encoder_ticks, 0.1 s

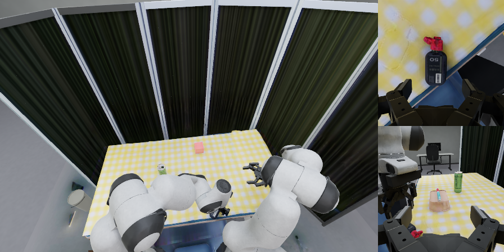R joints -34 19 -14 -126 48 72 159, 361 -358 227, 4 98 -17, 100 -5 -3, 85. L joints -24 9 -36 -143 11 150 -75, 221 -164 97, -1 0 -100, -64 -77 0, 76. Camera -71 -7 1138, 70 -2 -72, -7 -100 -3
1666,2268,1884,610,2599,2868,3854,85,1774,2156,1635,420,2170,3754,1196,76

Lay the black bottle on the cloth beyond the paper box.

1674,2283,1881,626,2593,2865,3832,85,1774,2156,1635,420,2170,3754,1196,76
